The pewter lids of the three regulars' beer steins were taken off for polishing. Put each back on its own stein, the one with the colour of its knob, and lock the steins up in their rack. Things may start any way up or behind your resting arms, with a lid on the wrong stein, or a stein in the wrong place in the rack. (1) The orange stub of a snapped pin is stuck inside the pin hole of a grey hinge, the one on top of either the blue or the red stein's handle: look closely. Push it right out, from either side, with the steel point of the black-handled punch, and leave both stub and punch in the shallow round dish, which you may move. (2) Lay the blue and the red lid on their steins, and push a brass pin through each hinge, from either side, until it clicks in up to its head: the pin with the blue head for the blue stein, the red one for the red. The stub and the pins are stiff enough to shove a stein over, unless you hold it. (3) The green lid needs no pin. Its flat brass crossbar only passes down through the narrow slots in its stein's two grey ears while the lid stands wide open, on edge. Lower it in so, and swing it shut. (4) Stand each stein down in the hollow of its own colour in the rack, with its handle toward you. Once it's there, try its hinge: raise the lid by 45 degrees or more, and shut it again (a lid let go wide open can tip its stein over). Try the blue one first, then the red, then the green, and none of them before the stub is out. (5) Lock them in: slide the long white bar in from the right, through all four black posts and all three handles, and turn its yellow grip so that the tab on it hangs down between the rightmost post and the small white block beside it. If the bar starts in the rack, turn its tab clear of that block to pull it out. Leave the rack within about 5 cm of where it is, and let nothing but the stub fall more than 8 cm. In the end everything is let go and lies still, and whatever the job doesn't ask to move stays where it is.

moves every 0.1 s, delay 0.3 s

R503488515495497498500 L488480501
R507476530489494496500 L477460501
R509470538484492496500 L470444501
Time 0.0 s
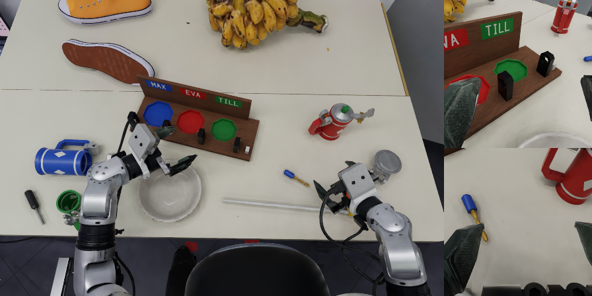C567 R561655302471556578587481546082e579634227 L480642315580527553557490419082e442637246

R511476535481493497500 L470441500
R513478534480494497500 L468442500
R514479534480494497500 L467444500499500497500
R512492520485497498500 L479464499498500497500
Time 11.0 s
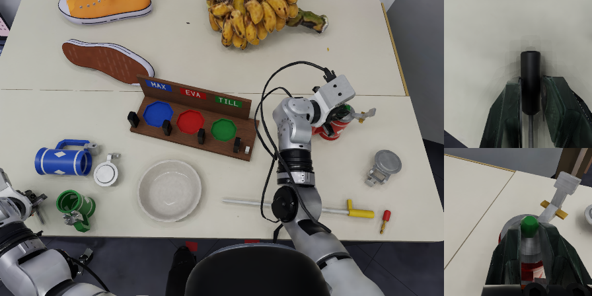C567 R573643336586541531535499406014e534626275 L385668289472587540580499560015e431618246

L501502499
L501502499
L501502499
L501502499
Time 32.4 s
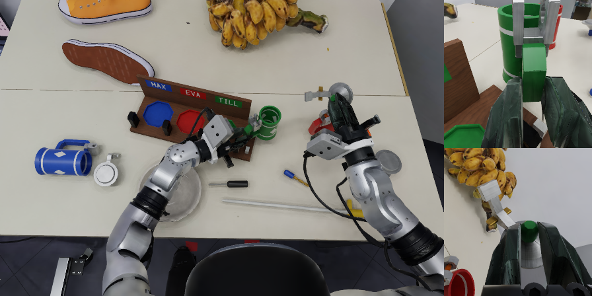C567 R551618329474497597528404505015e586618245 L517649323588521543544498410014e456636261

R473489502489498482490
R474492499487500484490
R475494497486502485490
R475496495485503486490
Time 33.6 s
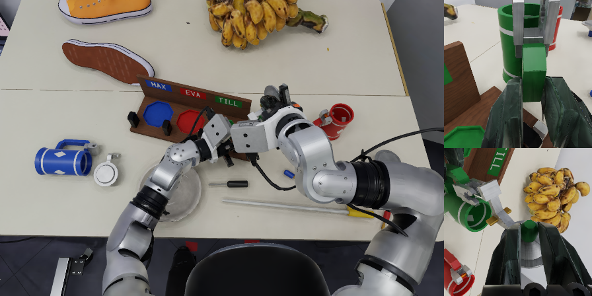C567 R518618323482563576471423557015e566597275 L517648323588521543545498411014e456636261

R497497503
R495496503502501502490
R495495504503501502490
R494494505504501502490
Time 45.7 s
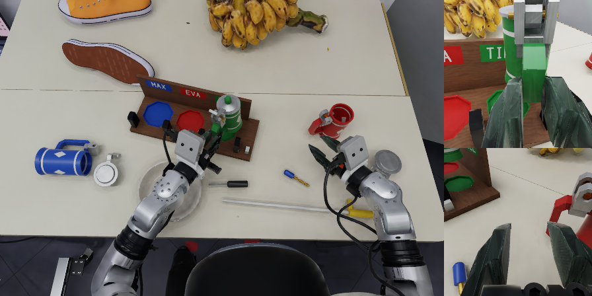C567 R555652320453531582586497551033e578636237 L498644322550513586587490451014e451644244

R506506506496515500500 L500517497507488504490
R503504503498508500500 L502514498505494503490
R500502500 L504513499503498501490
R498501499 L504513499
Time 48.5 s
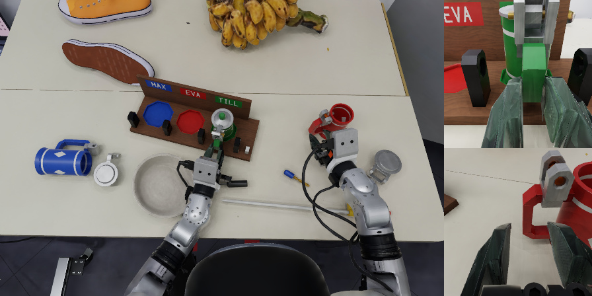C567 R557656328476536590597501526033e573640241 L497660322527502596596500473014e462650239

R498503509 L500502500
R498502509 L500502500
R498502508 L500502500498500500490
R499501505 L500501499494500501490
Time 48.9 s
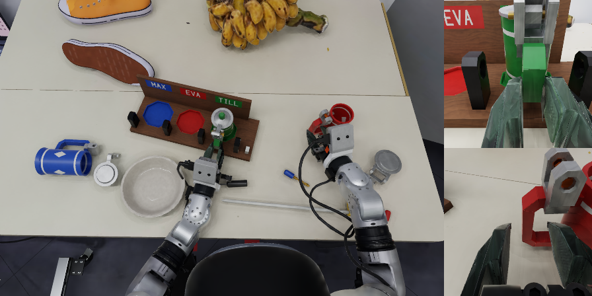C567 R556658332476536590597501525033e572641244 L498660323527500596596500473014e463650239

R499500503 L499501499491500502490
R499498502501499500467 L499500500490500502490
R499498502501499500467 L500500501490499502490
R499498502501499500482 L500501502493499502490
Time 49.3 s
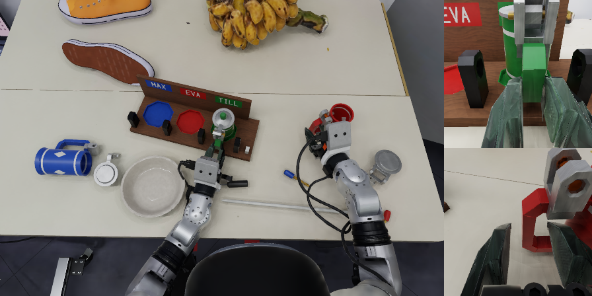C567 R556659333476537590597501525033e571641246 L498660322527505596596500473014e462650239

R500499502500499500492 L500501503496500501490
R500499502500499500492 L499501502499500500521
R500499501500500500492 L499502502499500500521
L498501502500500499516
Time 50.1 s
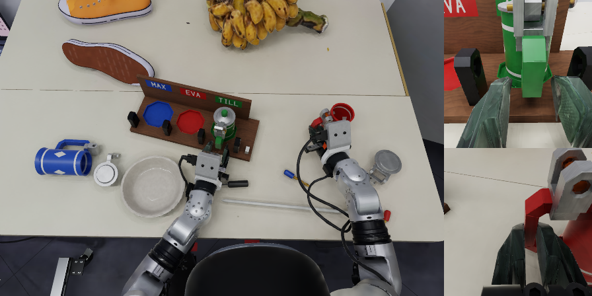C567 R556659334475536590596501526009e571641246 L498660323527514595596500473033e461650240

hold
hold
hold
hold
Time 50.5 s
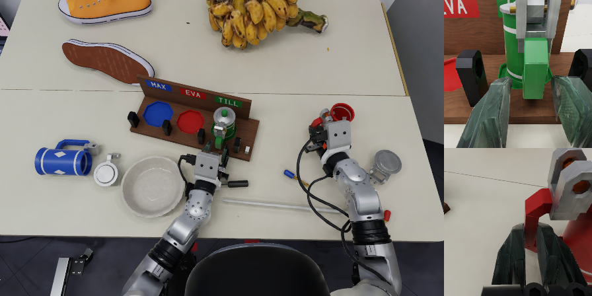C567 R556659333475536590596501526009e571640246 L498660323527513595596499473033e460650239

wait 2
R499487500 L495495488499500501500
R498474499500499500492 L491490476
R485474492501494500492 L486485475495503504540
R472483486501489501492 L486482481491507507540
R472492486500489501492 L488486488491506507534
R470497484500488501492 L489490489490506507515
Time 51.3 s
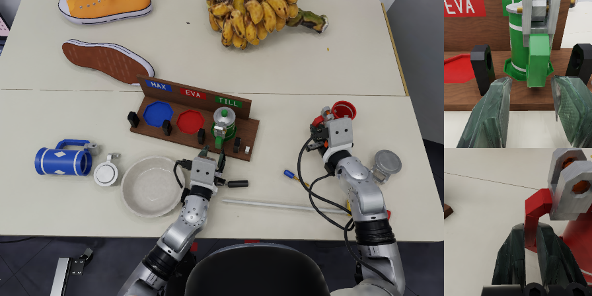C567 R555655333475538589596499527009e572640247 L495659318527516595596501473040e457649236

R467500481500487500492 L488490491490506508505
R466501480500487500492 L485490492490506509500
R464500480500486500492 L485491491490507508500
R463501480499486500492 L482492491489507509500
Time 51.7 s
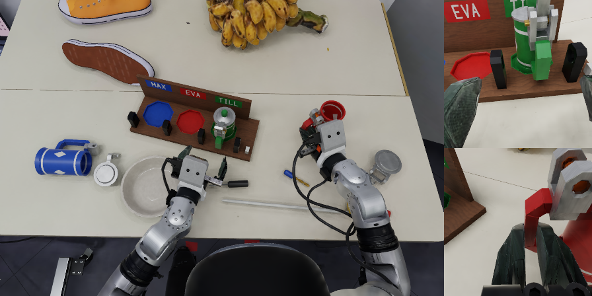C567 R544652326462538585591499541009e573639245 L490653314532530590593506464081e449645236

R465502480499486501492 L482493492490506509500
R470509482499488501492 L479494492489507510500
R474515484499490501492 L474495492488509512500
R483517491500494500492 L468496493487510514500
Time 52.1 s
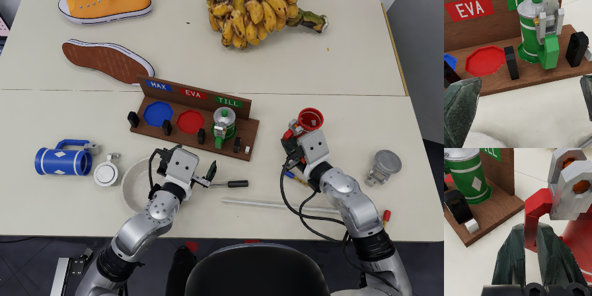C567 R532652319449538577583498556009e573640243 L485649311536544582589511455081e442638240

R492517496501497501492 L466499495486510514500
R499512499 L464501497487509514500
R500506500 L463502498488509513500
R499501500500500501526 L462505499488509514500
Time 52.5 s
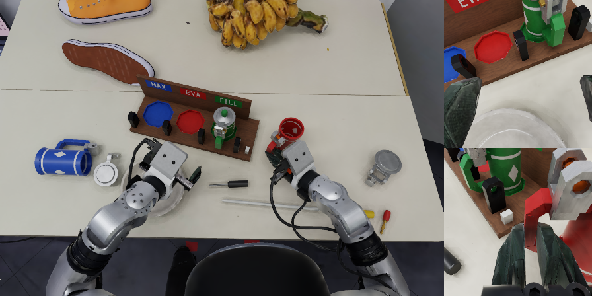C567 R526657315442539571577499563009e573641242 L476648308539561569579517441081e434628243

R499501500500500501526 L460504501489509515500
R500502500500500501519 L460505501489508516500
R500502500 L459506501489507517500
R500503500 L459506500489506518500
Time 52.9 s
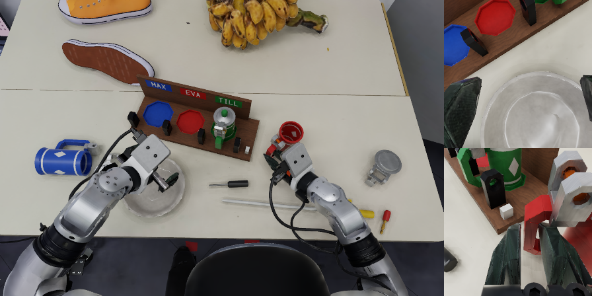C567 R526658315442538572577499564031e572641241 L465648306537577552566518427081e430615244

R500503499 L458507499488504519500
R500502499 L458507498488502520500
R501502499 L459506498489500521500
L461506497489499521500
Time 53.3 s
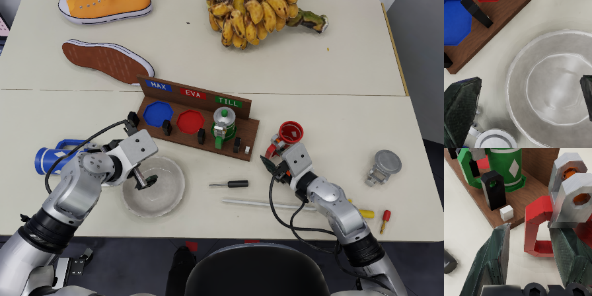C567 R526658315441537572577499564033e572641241 L455649305527589537553518417081e429607246

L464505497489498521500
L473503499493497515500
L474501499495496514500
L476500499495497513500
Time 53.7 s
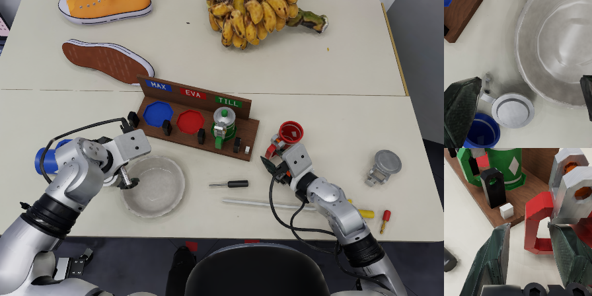C567 R526659315441538572577500564033e572641241 L445652303507597522545516412081e431605250

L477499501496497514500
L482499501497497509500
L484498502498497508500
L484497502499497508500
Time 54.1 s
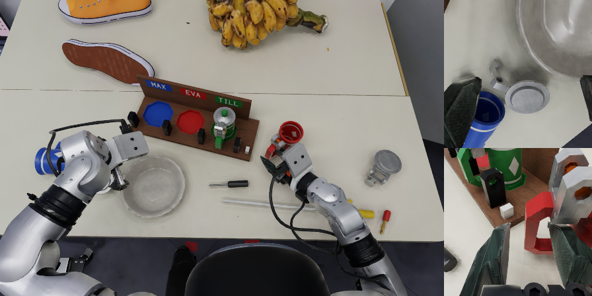C567 R526659315441538572577500564033e572641241 L440653302495599514543515411081e432604253

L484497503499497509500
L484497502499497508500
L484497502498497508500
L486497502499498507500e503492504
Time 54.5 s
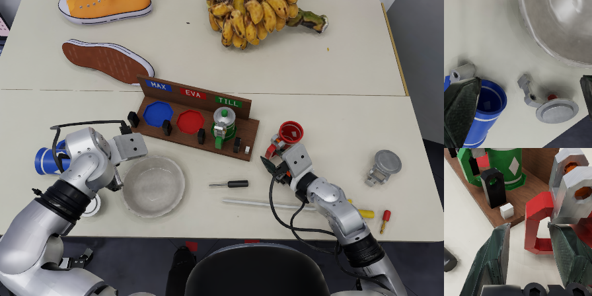C567 R526659315441538572577500564033e572641241 L436654301485599508542514410081e433604255

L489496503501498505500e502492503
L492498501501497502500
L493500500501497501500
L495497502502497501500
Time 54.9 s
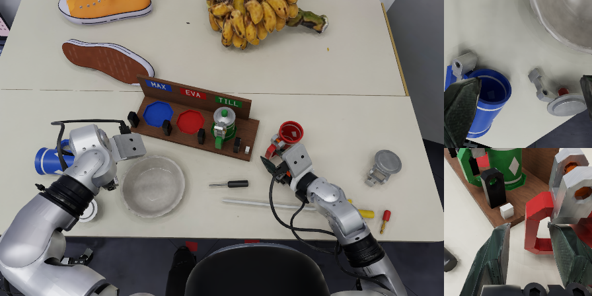C567 R526659315441538572577500564033e572641241 L433653301478597506540514410081e434603256

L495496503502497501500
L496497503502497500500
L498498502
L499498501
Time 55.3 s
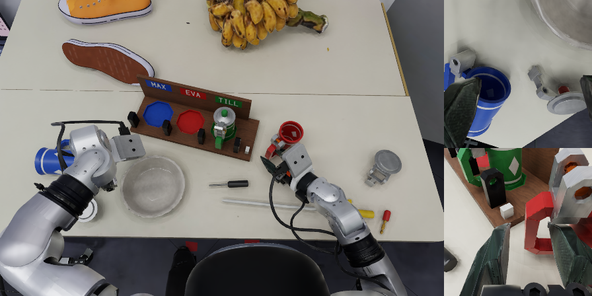C567 R526659315441538572577500564033e572641241 L432654301477597505542514410081e434602257

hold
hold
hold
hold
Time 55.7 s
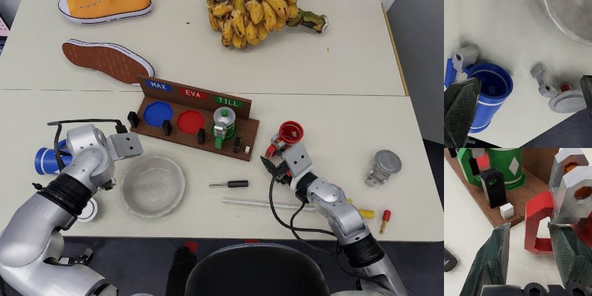C567 R526659315441538572577500564033e572641241 L432653301477597505543515411081e434602256

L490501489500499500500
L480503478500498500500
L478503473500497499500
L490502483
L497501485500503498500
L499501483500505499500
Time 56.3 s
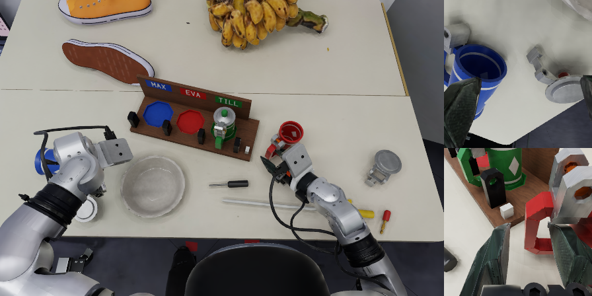C567 R526659315441538572577500564033e572641241 L425653294476597504547516413081e431600251

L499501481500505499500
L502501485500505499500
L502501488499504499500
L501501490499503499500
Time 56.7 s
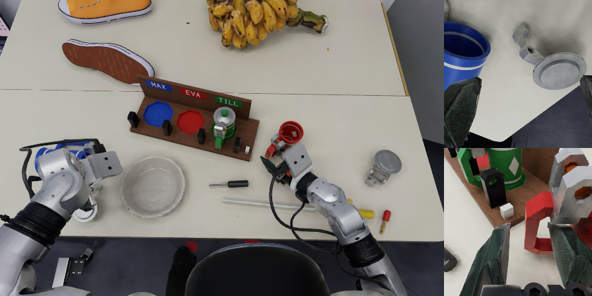C567 R526659315441538572577500564033e572641241 L423653288477597506545516412081e429598244

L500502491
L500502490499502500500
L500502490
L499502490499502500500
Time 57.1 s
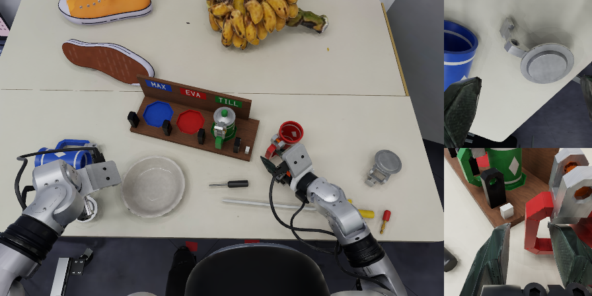C567 R526659315441538572577500564033e572641241 L423653285478597507542516411081e429596239

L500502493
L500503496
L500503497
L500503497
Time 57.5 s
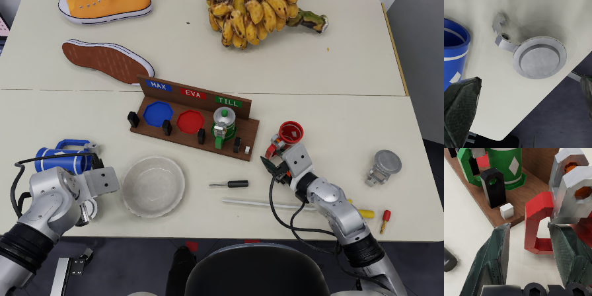C567 R526659315441538572577500564033e572641241 L422653283477597508540516410081e428595237

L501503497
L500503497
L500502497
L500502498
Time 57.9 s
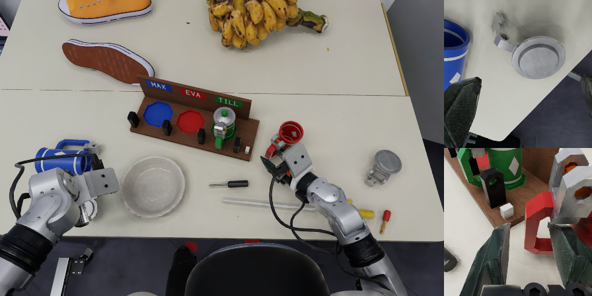C567 R526659315441538572577500564033e572641241 L423653283478597508540516410081e428594237

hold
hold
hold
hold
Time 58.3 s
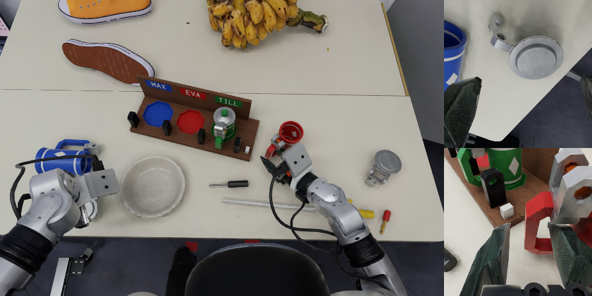C567 R526659315441538572577500564033e572641241 L423653282478597507540515409081e428594237

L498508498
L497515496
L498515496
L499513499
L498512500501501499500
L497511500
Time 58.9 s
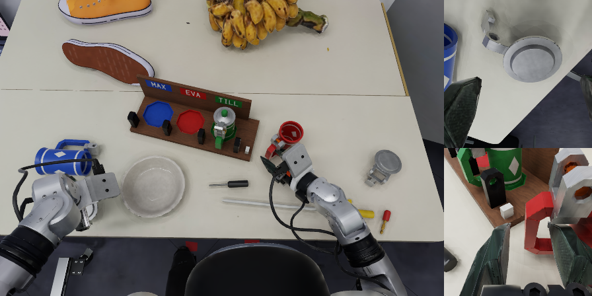C567 R526659315441538572577500564033e572641241 L422657281478597506540515409081e428595237

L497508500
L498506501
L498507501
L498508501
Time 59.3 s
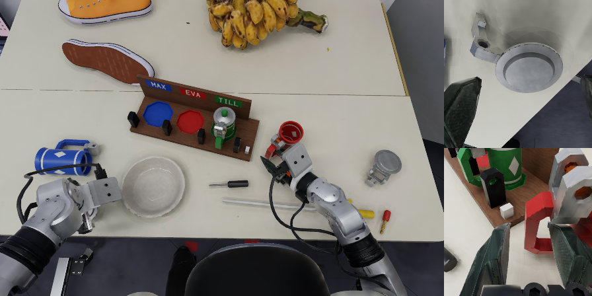C567 R526659315441538572577500564033e572641241 L422661280478597507539515409081e428596237

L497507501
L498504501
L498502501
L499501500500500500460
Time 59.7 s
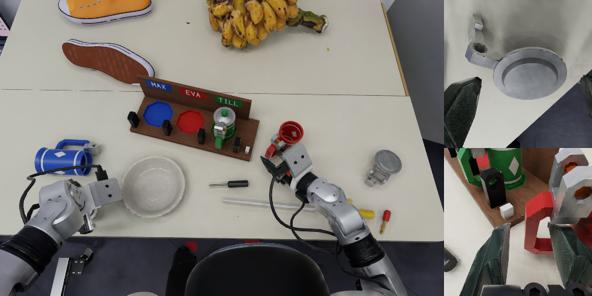C567 R526659315441538572577500564033e572641241 L421663281479597507539515409081e428597238

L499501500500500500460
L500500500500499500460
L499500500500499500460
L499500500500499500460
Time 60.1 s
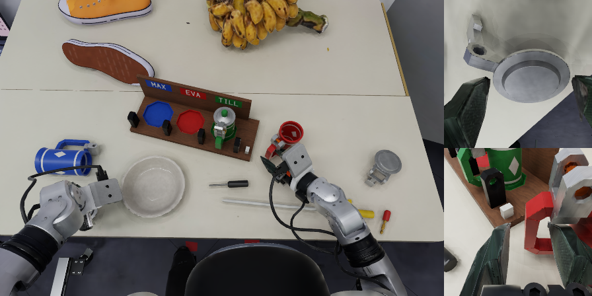C567 R526659315441538572577500564033e572641241 L421664281479597507539516409059e428597238

L500500500500500500460
hold
hold
hold
